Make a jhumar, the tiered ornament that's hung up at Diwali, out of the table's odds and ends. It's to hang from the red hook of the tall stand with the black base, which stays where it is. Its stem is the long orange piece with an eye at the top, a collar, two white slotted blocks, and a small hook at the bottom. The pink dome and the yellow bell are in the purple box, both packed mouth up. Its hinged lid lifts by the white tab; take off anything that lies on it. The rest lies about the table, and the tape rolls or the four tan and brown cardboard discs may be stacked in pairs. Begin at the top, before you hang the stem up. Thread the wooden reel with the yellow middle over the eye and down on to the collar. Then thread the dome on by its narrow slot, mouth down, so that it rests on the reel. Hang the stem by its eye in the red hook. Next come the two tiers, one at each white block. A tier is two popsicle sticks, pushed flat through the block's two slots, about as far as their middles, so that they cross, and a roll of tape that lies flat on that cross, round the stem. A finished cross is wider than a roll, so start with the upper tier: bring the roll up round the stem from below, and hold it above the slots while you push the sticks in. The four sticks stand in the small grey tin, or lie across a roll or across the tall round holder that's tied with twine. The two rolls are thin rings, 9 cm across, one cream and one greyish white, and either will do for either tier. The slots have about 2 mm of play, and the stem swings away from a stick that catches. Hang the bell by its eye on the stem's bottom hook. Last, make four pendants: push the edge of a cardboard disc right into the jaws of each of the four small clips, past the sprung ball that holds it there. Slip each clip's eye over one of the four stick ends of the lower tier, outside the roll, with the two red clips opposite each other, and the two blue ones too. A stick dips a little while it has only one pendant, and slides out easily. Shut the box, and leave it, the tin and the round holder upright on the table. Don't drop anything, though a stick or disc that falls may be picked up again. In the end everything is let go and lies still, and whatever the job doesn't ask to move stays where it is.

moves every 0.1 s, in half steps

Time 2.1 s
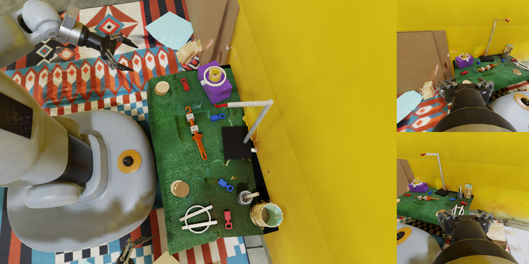C569 R478668230575555535544496410102e331632210 L445672389581558495494500400102e308640347

L522500502500508500464
L542502501500516500464
L575504502500528500473e541516643
L595506504500534500490e564512675
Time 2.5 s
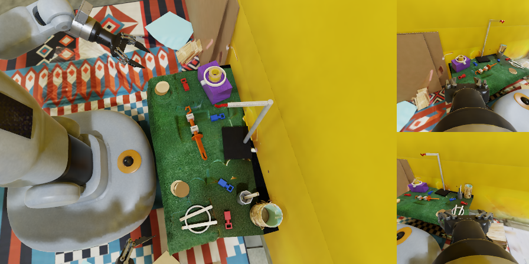C569 R478668230575555535544496410102e331632210 L456671388580557482479500402070e314643365

L602510509502536500500
L602510507500538500500
L604506509500538500500
L604508511500536500500e622470634
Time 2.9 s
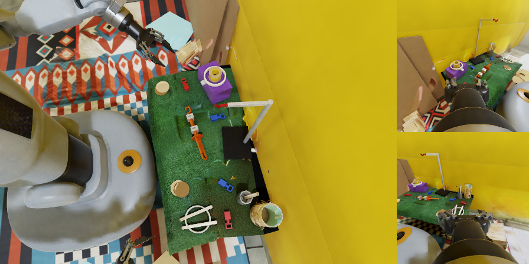C569 R478668230575555535544496410102e331632210 L477672389572557461452500412069e336642395

L604508509500536500500e628460621
L602514511502536502500
L603512513502536502500
L605508514502536502500
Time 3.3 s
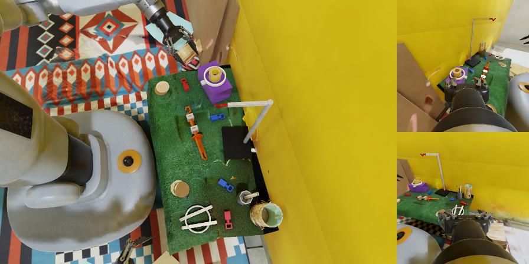C569 R478668230575555535544496410102e331632210 L497674389558557442429501429069e363636413

L587504515502526502500
L569502512500518500500
L536504504498510500500
L513502504
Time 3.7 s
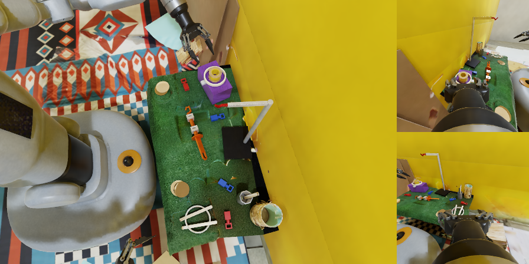C569 R478668230575555535544496410102e331632210 L509674391551557436422501438069e383635415

hold
hold
hold
L515514484
L527524474500498500500
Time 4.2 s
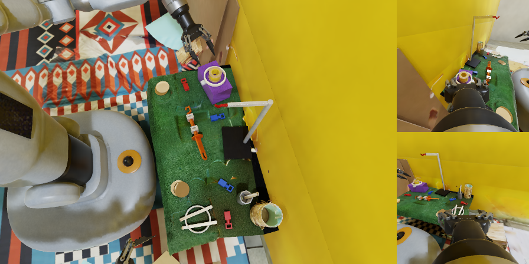C569 R478668230575555535544496410102e331632210 L510675389551557436422501438069e384636414

L523524473
L517518481
L519516485e510498500
L517516485e508496501
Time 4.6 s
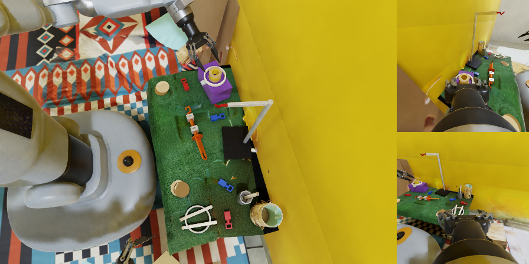C569 R478668230575555535544496410102e331632210 L515679385552557436422500437069e387638412

L510514489
L509508493
L508508491
L507508493
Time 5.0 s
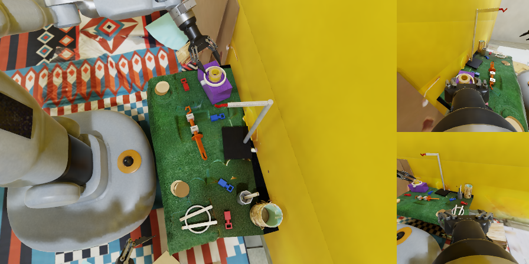C569 R478668230575555535544496410102e331632210 L516681383552557436422500437069e389638412

L507508493
L507508493
L507508493
L505504497
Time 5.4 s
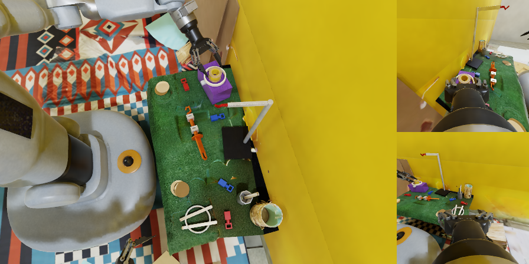C569 R478668230575555535544496410102e331632210 L517682382551557436422500437069e390639411

hold
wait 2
L500500500500498500492
L500500500500498500492
L498500500500500500484
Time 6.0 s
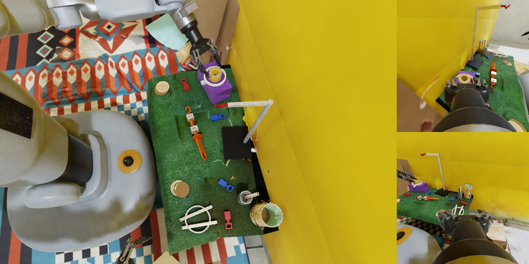C569 R478668230575555535544496410102e331632210 L517683381552558437422500437063e389639411

L500498500500500500484
L502498500500498500484
L500498500500498500484
L500500500500500500487
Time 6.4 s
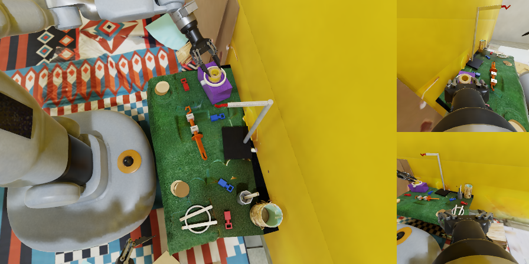C569 R478668230575555535544496410102e331632210 L517683381552557437423500436052e389639411

L500500500500500500492
L500500500500500500492
L500502500500500500492
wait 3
L500486500
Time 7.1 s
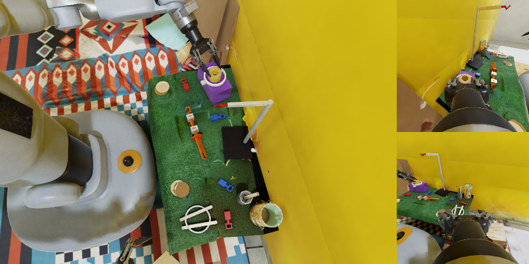C569 R478668230575555535544496410102e331632210 L517682381552557437423500436052e389639411

L500474500
L494458477504500499490
L487448455507500495490
L471466420507504493490
